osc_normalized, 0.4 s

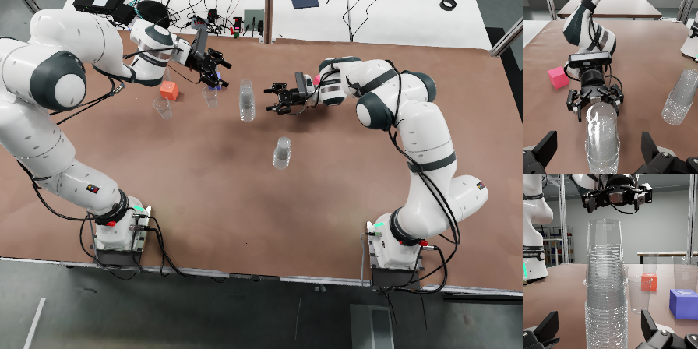R 518 7 111, -19 98 0, 98 19 -1, 89. L 505 144 258, -2 -85 -53, -100 3 0, 90. Camera -266 -20 1124, 39 1 -92, 7 -100 1

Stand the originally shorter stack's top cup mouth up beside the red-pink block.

[-0.013, 0.139, 0.019, 0.001, -0.013, 0.015, -1.00, 0.004, -0.113, -0.070, 0.000, 0.000, 0.000, -1.00]
